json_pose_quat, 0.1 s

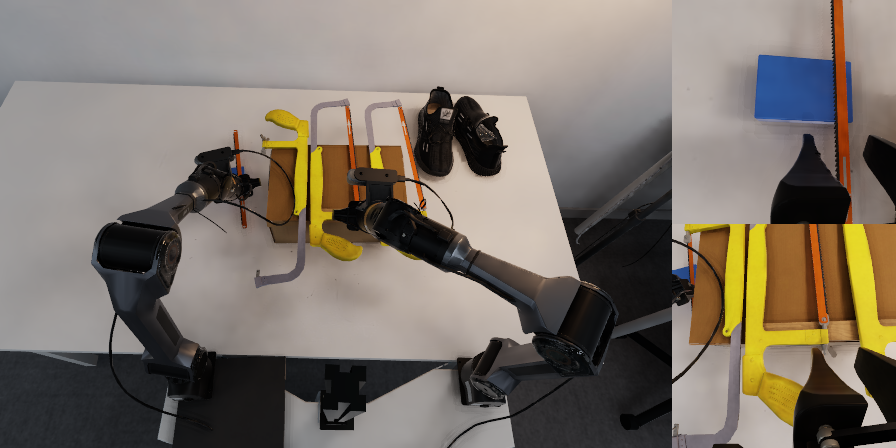R 277 -46 202, 53 14 -84, 4 -99 -14, 32. L 421 259 53, 48 3 -88, 21 -97 9, 44. Camera -105 16 886, 46 -1 -89, 2 -100 2
{"right": {"position": [0.277, -0.046, 0.202], "rotation": [0.073, -0.958, 0.003, -0.277], "gripper": 0.032}, "left": {"position": [0.421, 0.259, 0.053], "rotation": [0.015, 0.962, 0.115, 0.249], "gripper": 0.044}}

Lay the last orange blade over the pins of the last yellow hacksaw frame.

{"right": {"rotation": [0.073, -0.958, 0.003, -0.276], "gripper": 0.031}, "left": {"position": [0.431, 0.252, 0.057], "rotation": [0.032, 0.954, 0.118, 0.274], "gripper": 0.046}}
